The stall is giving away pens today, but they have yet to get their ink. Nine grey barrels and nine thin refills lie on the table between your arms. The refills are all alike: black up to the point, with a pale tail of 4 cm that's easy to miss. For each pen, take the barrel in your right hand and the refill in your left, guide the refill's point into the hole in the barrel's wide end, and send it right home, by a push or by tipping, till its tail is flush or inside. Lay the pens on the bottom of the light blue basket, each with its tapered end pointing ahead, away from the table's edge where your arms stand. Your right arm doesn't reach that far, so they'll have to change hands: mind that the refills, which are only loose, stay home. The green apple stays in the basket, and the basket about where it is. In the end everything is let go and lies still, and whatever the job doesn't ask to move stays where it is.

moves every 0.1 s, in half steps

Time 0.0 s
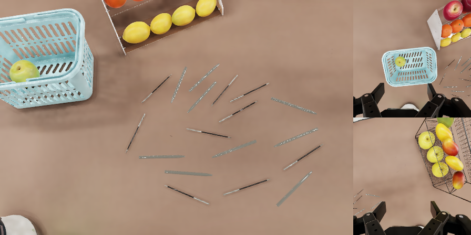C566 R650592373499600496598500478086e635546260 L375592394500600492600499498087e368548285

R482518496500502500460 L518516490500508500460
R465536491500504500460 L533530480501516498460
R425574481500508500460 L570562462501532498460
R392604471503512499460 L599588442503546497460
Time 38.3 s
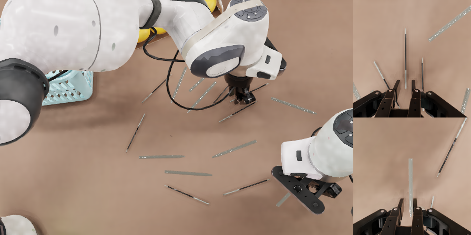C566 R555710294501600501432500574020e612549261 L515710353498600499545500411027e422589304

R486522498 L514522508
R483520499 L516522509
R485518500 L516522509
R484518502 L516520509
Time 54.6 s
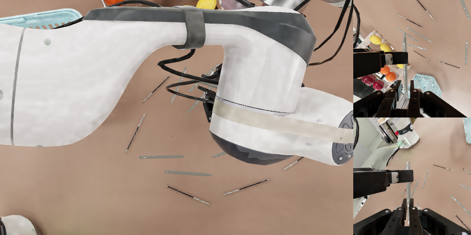C566 R508661334448565445468545583008e612564288 L495652334452565559462545419017e419565277

L500498500500500500478
L498498499500500500488
R501498498 L498498499500500500490
L497498501500500500490
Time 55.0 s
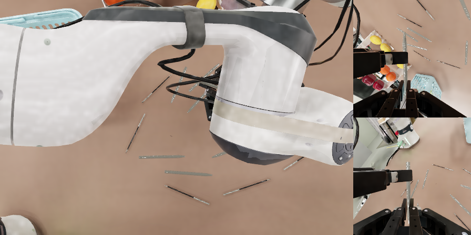C566 R508661334448565445468545583008e612564288 L495652334452565559462545419010e419565277

R501498498500500500521 L497498501500500500490
R499498497500500500521
R520496509500500500519 L479484502
R542492519502500501511 L461472504499498497490
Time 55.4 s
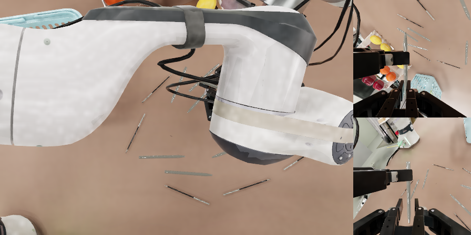C566 R508662334448565444468545583027e612564288 L495651334452565559462546419010e417564277

R518524508508502493500 L419460518494486475490
R488554492514502484500 L383456530487476452490
R476552485513502486500 L367470547478458427490
R473542481510502492500 L358482556472446412490
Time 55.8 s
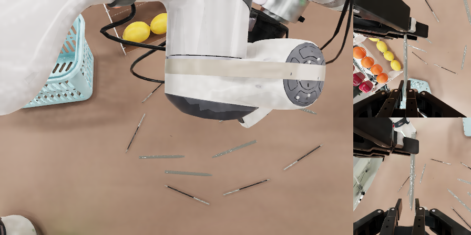C566 R509665334451569447470544585028e611564287 L488648339459576550479545414010e407556276

R484526491506502496500 L359498555467434408490
R500516500 L363512554463428411491
R470548489509506489500 L366522545460420418491
R433582468518508480500 L368526539457418426491
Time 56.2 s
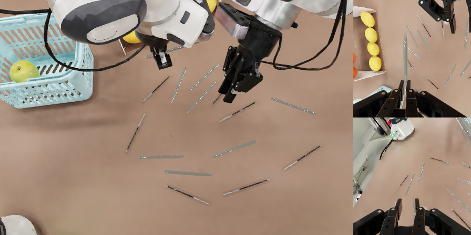C566 R506669333453573450473542587028e608565286 L468648352490598518536521409010e384546270

R405610433526510466500 L360526533458410437491
R392622405533512456500 L354526532459406446491
R409616380545520444500 L340526524463400461491
R433600375552526438500 L330524517467396472491
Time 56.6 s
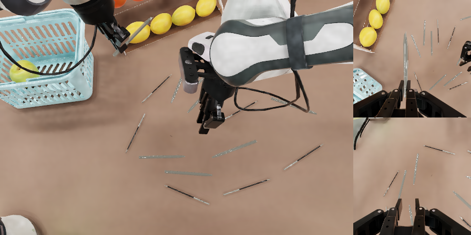C566 R491687319471590467487531594028e596567281 L445652360513599497577488437010e376544267

R465564407543522454500 L380516503476424485491
R482564413544524456500 L378514493479424493491
R500576423548528456500 L372512488479418497491
R509590447540524465500 L355512491478418499491
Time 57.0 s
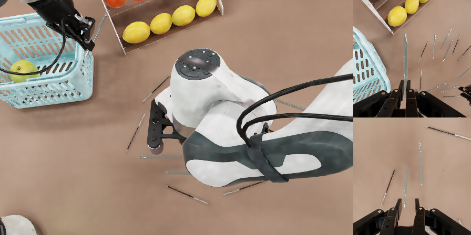C566 R487697304494599492503508600028e584568269 L424655364519598494594480474010e371543265

R502600457527516479500 L339512497480424500491
R501578483513508491500 L348508501485446500491
R507554508504506495500 L363506506487464499491
R506528516 L396538506492480499491
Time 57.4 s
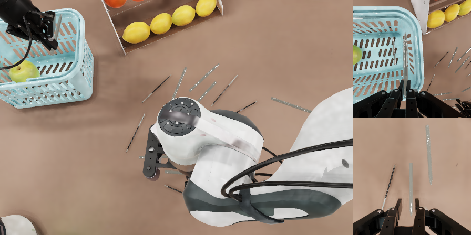C566 R488707299501600500508500600028e577571264 L401657367521598494598479502010e368543265

R499512513 L419570505494492499491
R494506504 L454612499
R494508499 L478644499
R495508498 L497664497
